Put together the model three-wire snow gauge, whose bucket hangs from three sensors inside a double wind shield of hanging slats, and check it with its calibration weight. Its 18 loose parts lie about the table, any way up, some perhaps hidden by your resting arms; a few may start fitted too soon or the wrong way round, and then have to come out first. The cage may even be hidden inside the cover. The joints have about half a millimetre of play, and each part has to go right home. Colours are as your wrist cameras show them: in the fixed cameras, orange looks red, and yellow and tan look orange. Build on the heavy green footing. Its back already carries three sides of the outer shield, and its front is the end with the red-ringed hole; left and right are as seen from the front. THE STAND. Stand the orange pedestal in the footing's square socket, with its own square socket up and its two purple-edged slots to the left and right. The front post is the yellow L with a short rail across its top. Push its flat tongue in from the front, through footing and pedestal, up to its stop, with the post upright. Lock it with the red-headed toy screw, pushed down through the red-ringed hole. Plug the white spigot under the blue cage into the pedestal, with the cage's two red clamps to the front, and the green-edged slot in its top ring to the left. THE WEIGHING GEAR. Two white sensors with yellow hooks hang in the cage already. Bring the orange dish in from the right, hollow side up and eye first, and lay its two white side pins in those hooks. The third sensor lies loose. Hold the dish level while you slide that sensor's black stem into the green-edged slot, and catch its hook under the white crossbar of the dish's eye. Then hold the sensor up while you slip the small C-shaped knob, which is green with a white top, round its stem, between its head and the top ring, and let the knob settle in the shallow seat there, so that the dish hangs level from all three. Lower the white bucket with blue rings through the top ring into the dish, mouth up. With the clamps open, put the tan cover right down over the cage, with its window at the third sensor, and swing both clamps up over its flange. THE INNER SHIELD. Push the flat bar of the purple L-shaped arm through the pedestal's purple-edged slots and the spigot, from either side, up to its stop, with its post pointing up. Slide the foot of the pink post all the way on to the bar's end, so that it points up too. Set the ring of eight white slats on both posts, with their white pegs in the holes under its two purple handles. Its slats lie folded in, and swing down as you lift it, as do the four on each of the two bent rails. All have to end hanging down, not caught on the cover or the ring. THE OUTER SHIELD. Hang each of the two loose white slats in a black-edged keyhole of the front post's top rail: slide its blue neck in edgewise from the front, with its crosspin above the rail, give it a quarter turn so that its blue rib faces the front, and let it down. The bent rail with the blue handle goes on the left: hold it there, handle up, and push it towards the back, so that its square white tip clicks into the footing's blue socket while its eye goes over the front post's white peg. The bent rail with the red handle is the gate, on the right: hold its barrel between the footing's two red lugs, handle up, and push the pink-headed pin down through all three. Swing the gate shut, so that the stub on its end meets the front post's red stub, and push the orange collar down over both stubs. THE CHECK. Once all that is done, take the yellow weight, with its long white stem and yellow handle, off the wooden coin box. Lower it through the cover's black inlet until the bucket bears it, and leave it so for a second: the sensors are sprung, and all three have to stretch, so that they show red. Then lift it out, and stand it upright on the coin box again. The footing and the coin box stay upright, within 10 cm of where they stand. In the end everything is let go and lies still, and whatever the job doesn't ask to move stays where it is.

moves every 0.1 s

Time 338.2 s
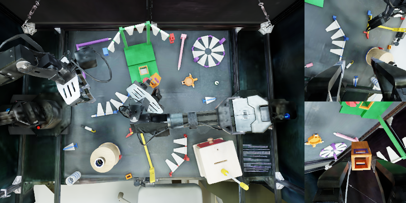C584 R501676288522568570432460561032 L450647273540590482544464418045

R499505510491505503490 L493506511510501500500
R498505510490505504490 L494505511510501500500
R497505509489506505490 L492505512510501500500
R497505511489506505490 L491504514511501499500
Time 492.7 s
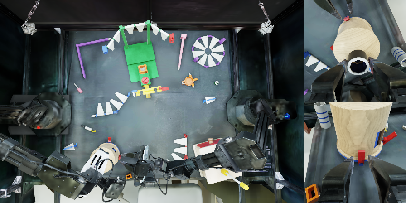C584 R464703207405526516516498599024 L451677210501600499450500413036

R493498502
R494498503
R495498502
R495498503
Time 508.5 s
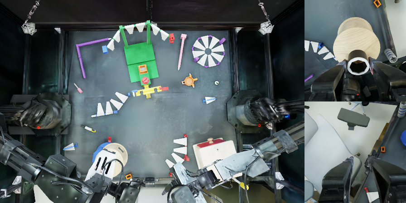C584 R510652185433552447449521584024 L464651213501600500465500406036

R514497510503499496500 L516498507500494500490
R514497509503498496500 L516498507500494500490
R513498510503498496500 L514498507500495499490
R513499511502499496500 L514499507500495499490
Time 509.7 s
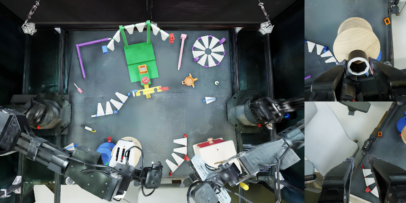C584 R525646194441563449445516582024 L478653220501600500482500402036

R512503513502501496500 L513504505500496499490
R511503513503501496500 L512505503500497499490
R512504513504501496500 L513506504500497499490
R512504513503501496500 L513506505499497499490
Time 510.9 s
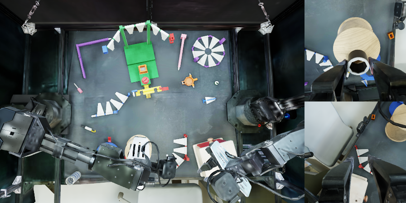C584 R538643206446572457445509583024 L488664220500600500488500401036

R511506514503502495500 L510508501
R510506513504502495500 L510508501
R510506513504502496500 L510508501
R510507513503503496500 L509508502
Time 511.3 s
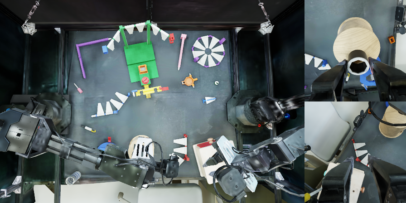C584 R542642211447575460446506584024 L491668220500600500489500401036

R510507513503503495500 L508508501
R510508513503503495500 L508509501
R510507514504503495500 L508510502
R510507513504503495500 L508510502
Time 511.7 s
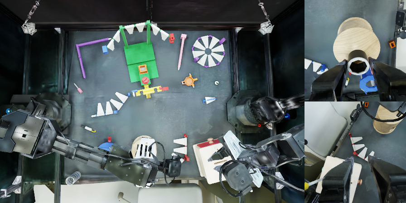C584 R546642216448578465448504585024 L494672219501600500489500401036

R510507513504503495500 L507510501
R510507513503503496500 L507510502
R510508513503503495500 L507509502
R506508509502502496500 L505505502
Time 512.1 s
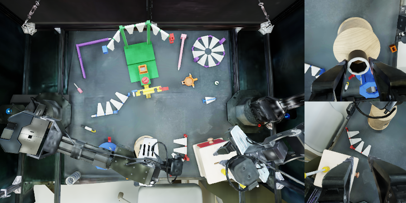C584 R550641220448579468450502586024 L496677218501600500489500401036

R505508508502503496500 L503501503
R505508508503503496500 L502498503
R506509509503503495500 L502497504
R506509508502502495500 L501497504
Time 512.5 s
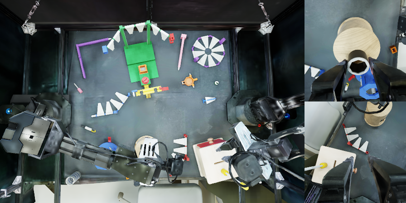C584 R552641223449581471452500587024 L496677218501600500489500401036

R505509506502502495500 L501496504
R504509507502502496500 L501496503
R504509506502502496500 L501497502
R503508505502502496500 L500497501
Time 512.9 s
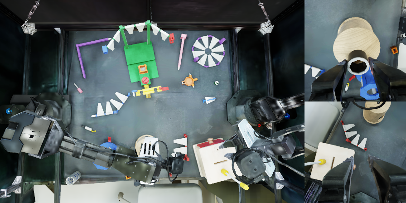C584 R554641225449582473452499588024 L496677219501600500489500401036

R503508505502503496500 L500497500
R502508504502502496500 L500497500
R502509503501502496500 L500497500
R502508503501501496500 L500497500
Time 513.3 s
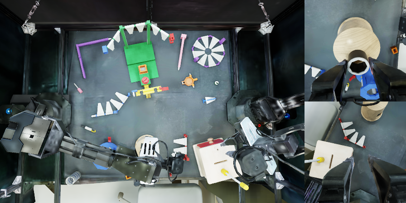C584 R555641227449582475454498589024 L496677219501600500490500401036

R502508503501502496500 L500497500
R502509503501502496500 L500497500
R501509503502502496500 L500498500
R502509503502502496500
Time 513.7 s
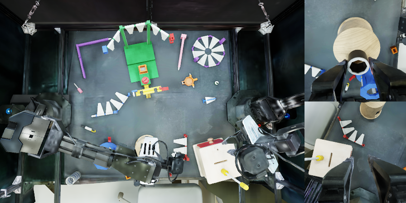C584 R556641228449583476455498589024 L496677219501600500490500401036

R502509503501501496500
R502508502501501496500
R501509502501501496500
R502509503502502496500
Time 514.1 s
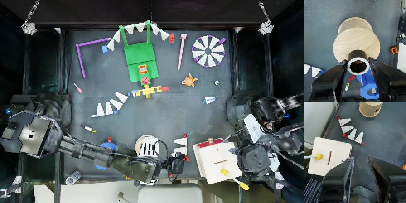C584 R557641230450583477455497589024 L496677219501600500490500401036

R500508502501502496500
R500509500501501496500
R499509499501501496500
R499509499501501496500
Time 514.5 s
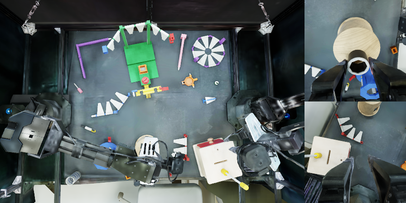C584 R558641230450584478456497590024 L496677219501600500490500401036

R498509498501500496500
R498508498500500497500
R499507499
R499505500
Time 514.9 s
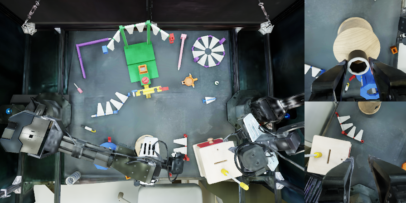C584 R558643230452585478456498590024 L496677219501600500490500401036

R499502500
hold
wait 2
L500503500
L500506500
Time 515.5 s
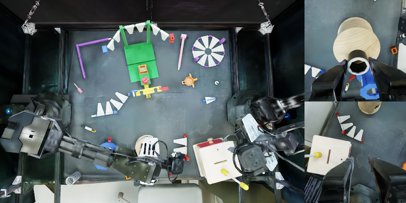C584 R557643230452585479456498590024 L497677219502600500490500401036

L499508500
L498510501
L498512501
L498509501
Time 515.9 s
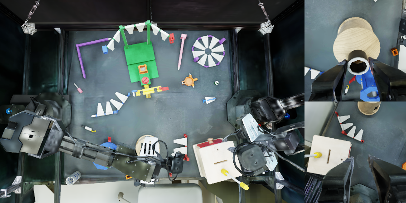C584 R557643230452585479456498590024 L497679219502600500490500401036

L498509501
L498510501
L498511501
L498510501
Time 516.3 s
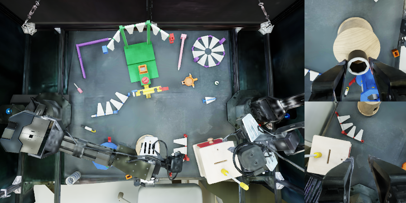C584 R557643230452585479456498590024 L497681219503600500489500401036

L498510501
L498510501
L498509501
L498508502
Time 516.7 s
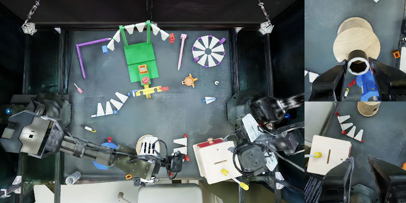C584 R557643230452585479456498590024 L497683219503600500489500401036

L498507502
L497507501
L497506501
L498506501
L498505501
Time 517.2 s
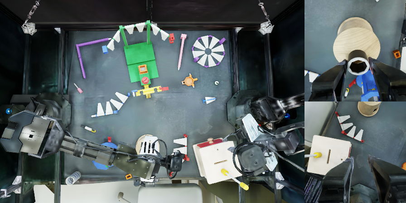C584 R557643230452585479456498590024 L497683219502600500490500401036

L499505500
L499504500
L500502500
L500503500
L500502500
L500502500
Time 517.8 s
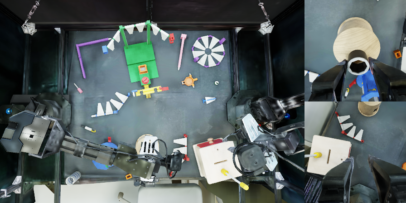C584 R557643230452585479456498590024 L496684219502600500489500401036

hold
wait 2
L500501500499499500514
L500501500499499500513
L500501499500500500510
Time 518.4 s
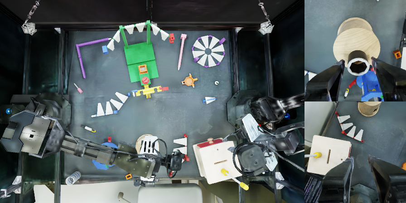C584 R557643230452585479456498590024 L496684219502600500490500401046

L499500499
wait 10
L499486499
L498472499
L489467491
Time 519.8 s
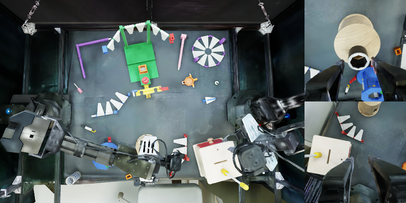C584 R557643230452585479456498590024 L495681220499600501490501401047

L481467483499501498500
L478470480499502497500
L471477481499502498493
L467482483500501499493
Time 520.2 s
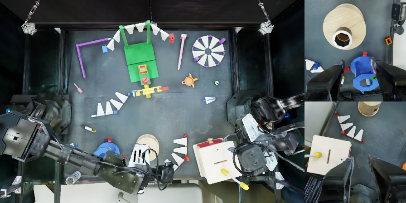C584 R557643230452585479456498590024 L486674213500600501488501401043

L466484483
L464490484
L463496486
L464498487
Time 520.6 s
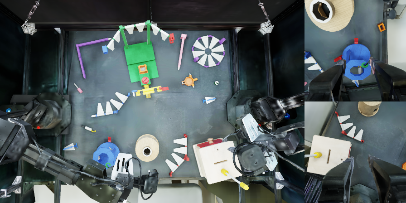C584 R557643230452585479456498590024 L473672207500600501488501401041

L464503490499501499500
L464508491
L467510493
L478506495
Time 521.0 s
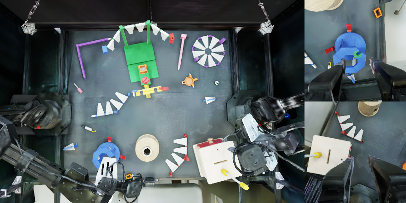C584 R557643230452585479456498590024 L461675203501600501487501401041

L481506497
L482507499
L484506500
L486505499
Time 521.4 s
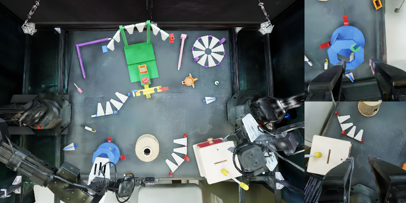C584 R557643230452585479456498590024 L455677203501600501487501401041

L489504499499501500500
L491503499
L492503499
L492503499
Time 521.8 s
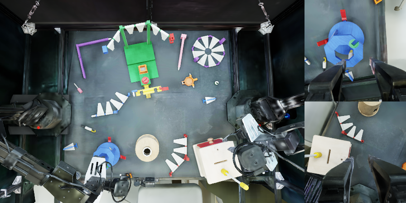C584 R557643230452585479456498590024 L453679203501600501486501401041

L491504499
L492503499
L496501499
hold
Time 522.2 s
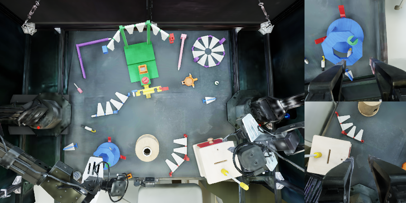C584 R557643230452585479456498590024 L450680202501600500486501401041

hold
hold
L500510499
L499518499
L499521499
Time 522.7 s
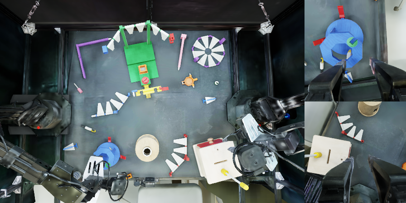C584 R557643230452585479456498590024 L450682202502600499486500401041

L499519499
L500517500
L500516500
L500515500
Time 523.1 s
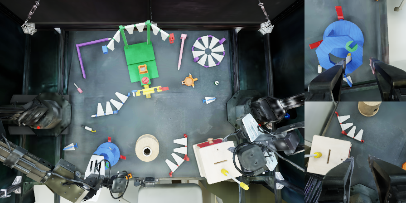C584 R557643230452585479456498590024 L450687202502600499486499401041

L500512501
L500511501
L500512501
L500513501
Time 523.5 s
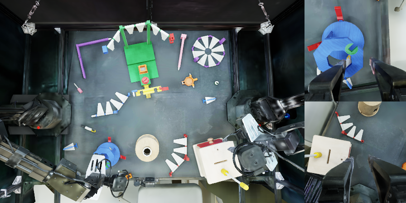C584 R557643230452585479456498590024 L450689202502600499486499401041

L500513501
L500510501
L500507501
L500505501
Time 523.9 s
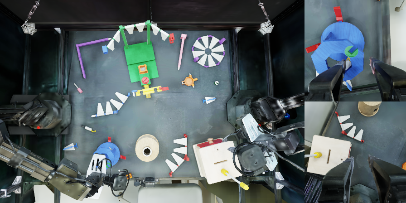C584 R557643230452585479456498590024 L450691202502600499486499401041

L500505501
L500505501
L500503501
L500502500
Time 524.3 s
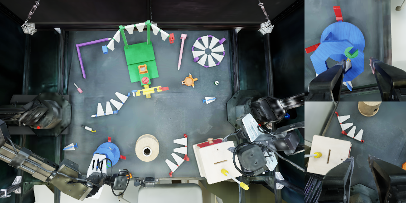C584 R557643230452585479456498590024 L450692202501600500486500401041

hold
hold
hold
hold
L500500500500500499460
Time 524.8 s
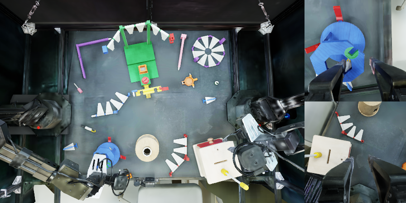C584 R557643230452585479456498590024 L450692202501600500486500401033

L500500500500500499460
L500500500500500500474
L500499500500500500479
L500500500500500500479
L500499500500500500479
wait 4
L500485500
